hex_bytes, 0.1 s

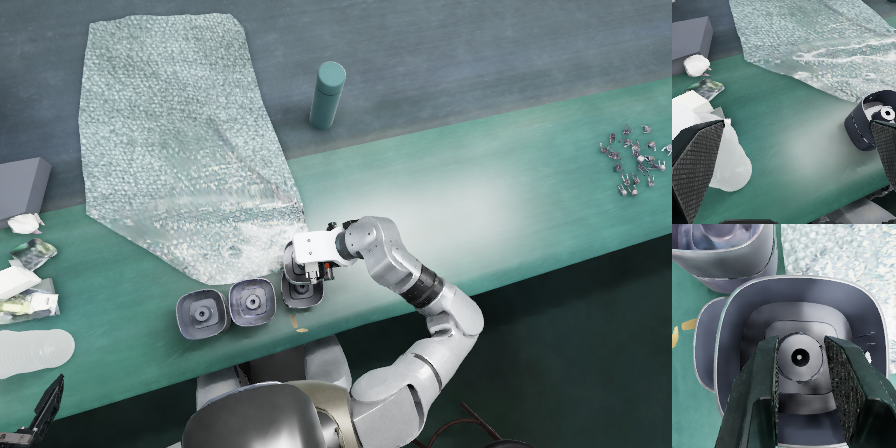R 50 750 107, -59 80 -11, -15 2 99, 24. L -305 589 -69, 11 58 81, 99 -6 -9, 82. Camera 847, 14 96 23, 99 -14 0

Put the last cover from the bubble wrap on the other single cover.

80D7578288167FD7F7EA2800800800800800800000
